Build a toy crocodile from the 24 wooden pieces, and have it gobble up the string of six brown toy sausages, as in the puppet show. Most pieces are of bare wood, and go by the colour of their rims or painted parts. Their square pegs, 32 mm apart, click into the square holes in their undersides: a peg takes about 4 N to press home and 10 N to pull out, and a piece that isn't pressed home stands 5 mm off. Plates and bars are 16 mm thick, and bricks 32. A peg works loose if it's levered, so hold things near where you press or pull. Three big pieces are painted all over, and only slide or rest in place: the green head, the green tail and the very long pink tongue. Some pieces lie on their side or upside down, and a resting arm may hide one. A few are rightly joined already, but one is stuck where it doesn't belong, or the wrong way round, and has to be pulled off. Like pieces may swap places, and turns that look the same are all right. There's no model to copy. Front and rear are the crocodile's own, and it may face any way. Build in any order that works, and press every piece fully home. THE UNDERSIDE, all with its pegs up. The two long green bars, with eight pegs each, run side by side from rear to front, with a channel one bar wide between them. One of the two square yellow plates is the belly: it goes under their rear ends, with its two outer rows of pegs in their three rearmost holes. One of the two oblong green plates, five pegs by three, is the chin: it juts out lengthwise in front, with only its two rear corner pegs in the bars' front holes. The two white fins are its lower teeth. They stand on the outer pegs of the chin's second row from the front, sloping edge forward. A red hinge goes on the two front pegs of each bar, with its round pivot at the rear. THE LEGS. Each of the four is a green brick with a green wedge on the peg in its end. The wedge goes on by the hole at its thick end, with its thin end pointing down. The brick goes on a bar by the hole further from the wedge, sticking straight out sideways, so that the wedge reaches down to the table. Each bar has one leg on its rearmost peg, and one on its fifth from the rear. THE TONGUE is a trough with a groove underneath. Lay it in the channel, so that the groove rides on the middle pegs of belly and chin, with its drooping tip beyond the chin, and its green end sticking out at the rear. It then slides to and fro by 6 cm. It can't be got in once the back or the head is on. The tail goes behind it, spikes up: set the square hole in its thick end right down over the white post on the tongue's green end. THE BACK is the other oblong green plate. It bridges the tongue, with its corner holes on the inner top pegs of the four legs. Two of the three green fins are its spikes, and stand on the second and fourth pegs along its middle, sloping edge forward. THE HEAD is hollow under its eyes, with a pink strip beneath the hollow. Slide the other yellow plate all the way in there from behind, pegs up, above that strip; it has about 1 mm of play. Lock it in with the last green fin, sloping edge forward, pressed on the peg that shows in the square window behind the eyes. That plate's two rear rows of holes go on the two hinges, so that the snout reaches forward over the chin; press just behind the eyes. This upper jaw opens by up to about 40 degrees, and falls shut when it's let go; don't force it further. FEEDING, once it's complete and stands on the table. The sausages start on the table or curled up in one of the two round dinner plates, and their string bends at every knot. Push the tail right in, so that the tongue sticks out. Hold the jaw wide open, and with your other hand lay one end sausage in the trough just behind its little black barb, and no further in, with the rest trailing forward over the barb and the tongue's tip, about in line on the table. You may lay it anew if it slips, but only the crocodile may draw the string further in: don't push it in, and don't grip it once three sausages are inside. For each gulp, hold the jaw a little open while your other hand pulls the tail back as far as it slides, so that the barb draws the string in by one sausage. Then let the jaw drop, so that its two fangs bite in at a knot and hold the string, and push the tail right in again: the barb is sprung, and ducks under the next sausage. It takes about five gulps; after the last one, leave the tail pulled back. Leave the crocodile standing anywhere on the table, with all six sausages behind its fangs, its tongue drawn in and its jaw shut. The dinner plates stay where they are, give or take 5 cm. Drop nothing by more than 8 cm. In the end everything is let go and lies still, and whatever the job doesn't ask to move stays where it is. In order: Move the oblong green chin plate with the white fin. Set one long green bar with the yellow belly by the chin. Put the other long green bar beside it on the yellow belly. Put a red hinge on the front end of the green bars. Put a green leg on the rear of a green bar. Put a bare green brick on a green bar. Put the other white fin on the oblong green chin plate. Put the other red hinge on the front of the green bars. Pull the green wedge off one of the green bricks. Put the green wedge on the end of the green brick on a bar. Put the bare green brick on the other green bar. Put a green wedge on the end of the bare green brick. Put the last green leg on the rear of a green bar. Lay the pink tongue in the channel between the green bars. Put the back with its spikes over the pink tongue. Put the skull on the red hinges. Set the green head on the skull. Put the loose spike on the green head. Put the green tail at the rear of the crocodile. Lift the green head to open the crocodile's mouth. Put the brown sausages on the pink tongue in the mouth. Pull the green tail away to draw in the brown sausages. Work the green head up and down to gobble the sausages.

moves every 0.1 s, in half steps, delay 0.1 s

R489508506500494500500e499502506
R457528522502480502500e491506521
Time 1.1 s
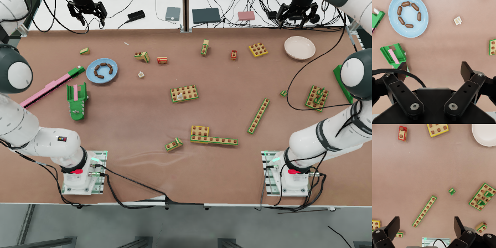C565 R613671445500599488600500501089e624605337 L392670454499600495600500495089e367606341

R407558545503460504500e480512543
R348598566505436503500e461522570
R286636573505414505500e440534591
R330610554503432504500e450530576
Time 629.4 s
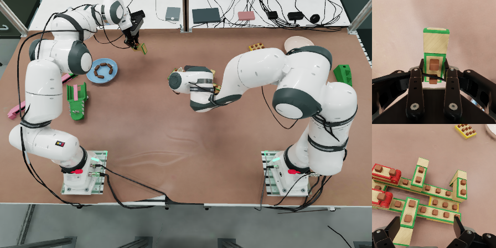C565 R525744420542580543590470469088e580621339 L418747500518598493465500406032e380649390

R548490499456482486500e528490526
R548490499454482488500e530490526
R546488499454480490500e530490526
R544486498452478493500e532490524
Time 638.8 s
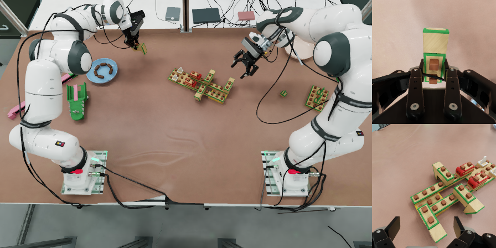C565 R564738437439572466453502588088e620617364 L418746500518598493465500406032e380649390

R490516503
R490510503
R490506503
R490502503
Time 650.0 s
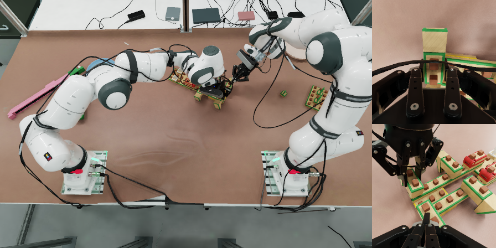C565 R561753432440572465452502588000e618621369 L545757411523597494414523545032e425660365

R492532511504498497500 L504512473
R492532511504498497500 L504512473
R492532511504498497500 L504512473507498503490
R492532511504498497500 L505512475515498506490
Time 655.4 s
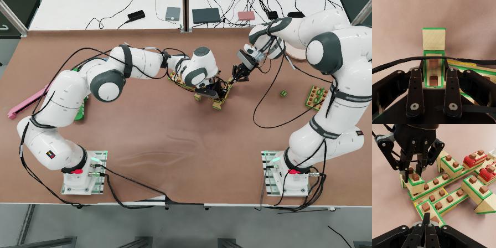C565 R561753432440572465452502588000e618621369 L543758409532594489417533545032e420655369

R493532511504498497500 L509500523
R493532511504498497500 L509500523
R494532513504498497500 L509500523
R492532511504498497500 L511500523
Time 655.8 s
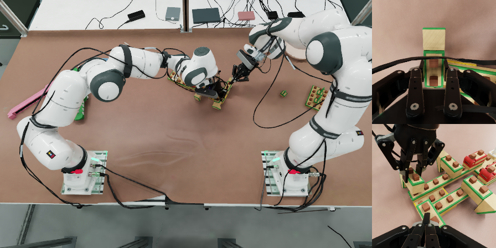C565 R561753432440572465452502588000e618621369 L543758409531594489417533546032e419655370

R493532511504498497500 L509500519
R493532511504498497500 L508498513
R493532511 L508498513
R493532511 L508498513
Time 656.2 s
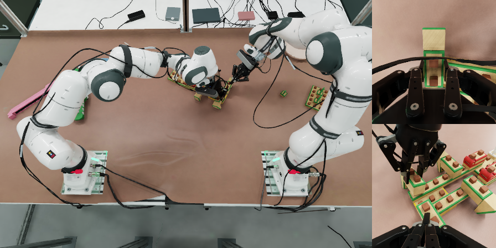C565 R561753432440572465452502588000e618621369 L543758410531594488417533545032e419657371

R493532511504498497500 L508498513
R492532511 L507500507502500498490
R493532511 L507500503500502500490
R493532511 L512500498
R493532511 L515502494
R493532511 L521502493
R493532511504498497500 L523502491
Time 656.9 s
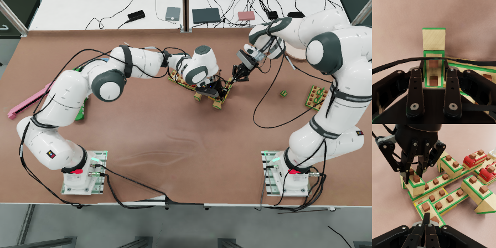C565 R561753432440572465452502588000e618621369 L544758410531594487417533545032e420657371

R492532511 L521502493
R492532511 L521502493504500501490
R492532511 L521502493
R492532511 L521502493e510516497
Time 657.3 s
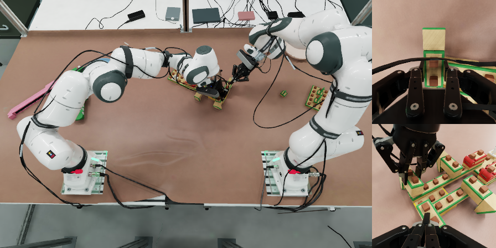C565 R561753432440572465452502588000e618621369 L544758409530595487418532546032e421659370

R493532511 L519504493507498509490e524526484
R492532511 L519504493509498519490
R492532511 L517506494508498527490
R492532511 L515508494508498531490
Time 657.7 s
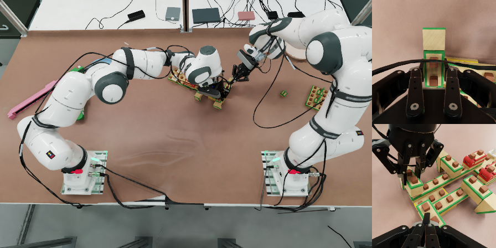C565 R561753432440572465452502588000e618621369 L545758409523597490416525548032e424663368

R492532511 L513508494508496531490
R492532511 L509508495510496531490
R492532511 L508508497505496521490
R493532511 L506508499502498514490
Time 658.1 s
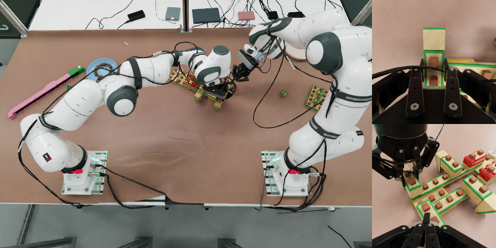C565 R561753432440572465452502588000e618621369 L545758409508599492413511548032e431674363

R493532511 L506508499501498508490
R493532511 L504508499
R493532511 L504508499
R493532511 L504508499
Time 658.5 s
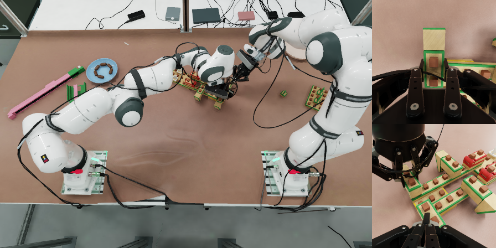C565 R561753432440572465452502588000e618621369 L545758409506599492412509547032e434684359

R493532511 L504508499
R493532511 L504508499
R493532511 L504508499
R493532511 L504508499
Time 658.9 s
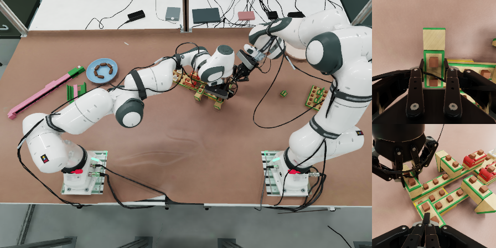C565 R561753433440572465452502588000e618621368 L545758409506599492412509547032e434685359

R493532511 L504508499
R493532511 L504508499
R495512507 L504508499504500499490
R498492502500500500500 L504508499
R511464508 L504508499
R524438515 L504508499
R522440513 L504508499
R536434523500500498540 L502504500502500500514
R547436532497500496540 L500502500502500498512
R551446531497498496540 L500500500500500498512
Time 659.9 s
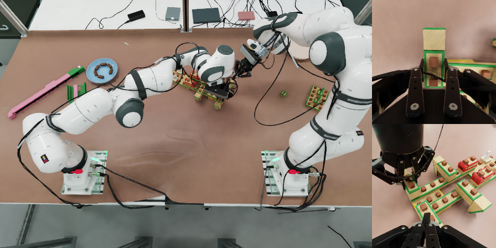C565 R563744436438571467453500588014e619619366 L545759409506599492412509547036e434685359

R558446540497498494540 L500498500500500498507e486444518
R558452540497496494540 L505492493e488442516
R556456540495496495540 L506484487e492442511
R542468528495496495537 L504476485
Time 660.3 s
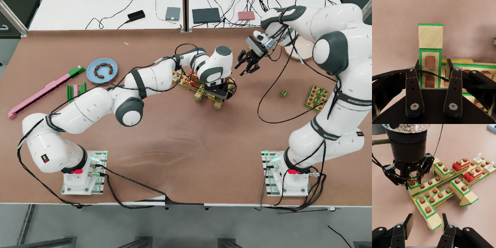C565 R570736443437571467453500588063e621618366 L544762411507599492412510546044e433685360

R529484516495498495524 L504472485e493446507
R517498506495496493512 L504472487e493448507
R512506500495496493500 L502462486e493442507
R510508499495496493500 L498460484e491442507
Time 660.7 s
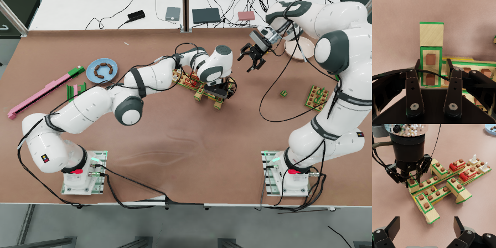C565 R573733445437571468454500589088e623618366 L545758411508599492412511546044e433682360

R510508499495496493500 L496466484e493448505
R510508499495496493500 L494482483
R506506501497496494500 L492492483e495470505
R503506504 L491498481
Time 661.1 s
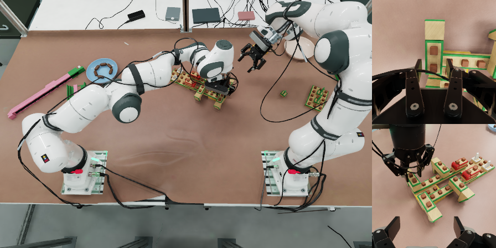C565 R574733444439572466453502588088e623618366 L545752412509599493412511546044e432677361

R501504504 L491498481
R498504502 L493494481
L491492481
L493490481e496480503
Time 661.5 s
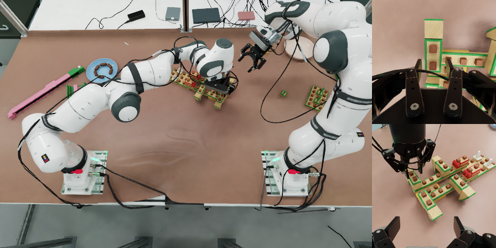C565 R574734445440572465452503588088e622619367 L545750412509599494412511546044e432676361

L493496479
L493502479e496484503
L493508479
L493510479
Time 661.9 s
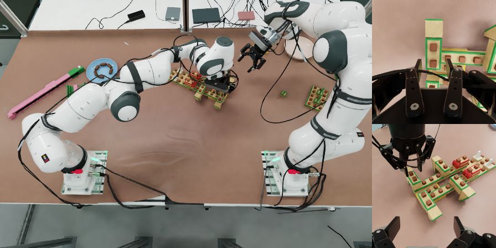C565 R574734445440572465452503588088e622619367 L545748412509599494412511546044e432675361

L495510479
L497510478
L497506480e498490502
L500504486e498492502
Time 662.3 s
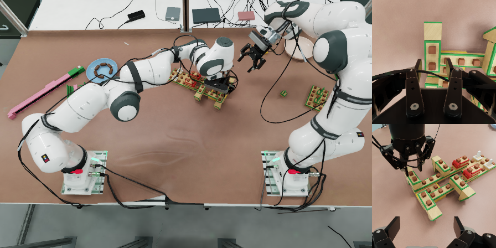C565 R574734445440572465452503588088e622619367 L544749411507599492412510547044e432675361

L501502492
Le496492503
Le496492503
Le496492503
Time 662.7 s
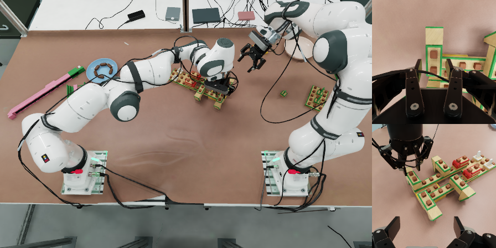C565 R574734445440572465452503588088e622619367 L544749409507599491412510547044e432675361

Le496492503
Le496492503
Le496492503
Le496492503
Le496492503
Le497492505
Le497492505
Le497492505
Le497492505
Le496490503
Le496490503
Le496490503
Le496490503
Le497490505
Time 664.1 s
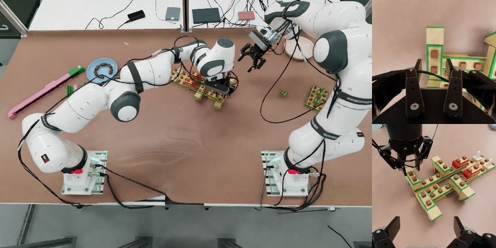C565 R574734445440572465452503588088e622619367 L544749409507599491412510547044e432675361

Le497490505
Le495490505
Le495490505
Le495490505
L500488500e495486505
L500476500e494482503
L503468506508502497460
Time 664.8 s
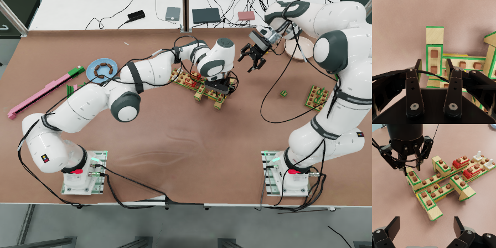C565 R574734445440572465452503588088e622619367 L544749410507599492412510546044e432674360

L507466509514502496460e486438502
L510474517528500496460
L507486523540500496472
L504504528548498499487
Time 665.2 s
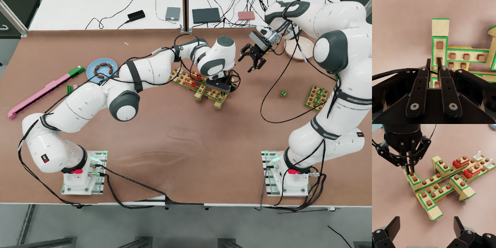C565 R574734445440572465452503588088e622619367 L549745413513599500412511547003e432670360

L497516523548498499500
L488526514535500503500
L483532506523500503500
L480526505513500504500
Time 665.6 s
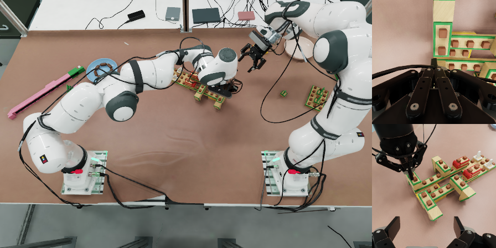C565 R574734445440572465452503588088e622619367 L551749415513598517412504547000e432665357

L483520506508500503500
L485514506508502503500
L488514504508502501500
L489518506507502503500
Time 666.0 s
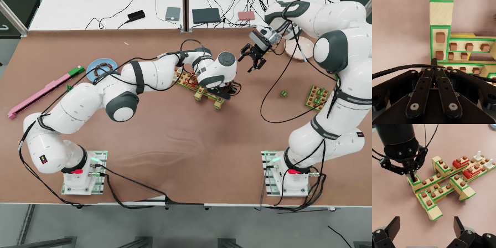C565 R574734445440572465452503588088e622619367 L550751415513597518412503547000e432664357

L487524506507502503500
L485528508507502505500
L485534508507502505500
L485540510505502507500
L484544512505502507500
L484550514505502507500
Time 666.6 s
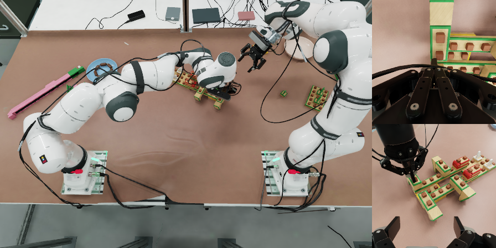C565 R574734445440572465452503588088e622619367 L550751416513597519412503547000e432665357

L484556516505502509500
L479558509505502509500
L476560501505502509500
L472560504505502509500
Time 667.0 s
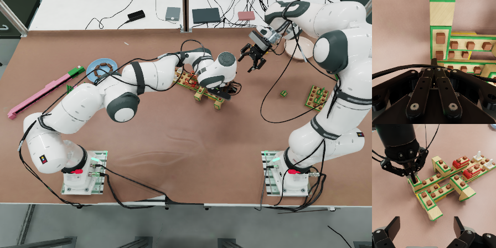C565 R574734445440572465452503588088e622619367 L551752416514597519412503547000e432666357

L471558508505502509500
L468554501505502509500
L462552491505502507500
L473552492505502507500
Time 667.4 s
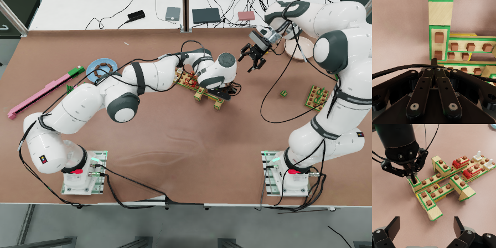C565 R574734445440572465452503588088e622619367 L551752416513597519412503547000e432666357

L483552492505502507500
L483530494503502508500
L486508498505502505500
L486486500505502503500
L486464504
L472438504505500503540
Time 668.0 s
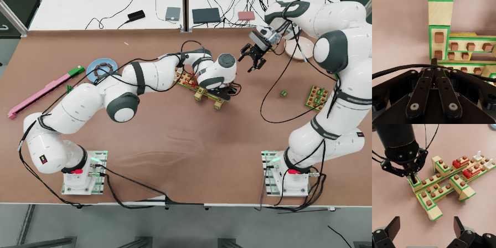C565 R574734445440572465452503588088e622619367 L551752416514597519412503547000e432664357

L456416502505502503540
L452424501505502503540
L424438495503502504540
L404454489501502506540
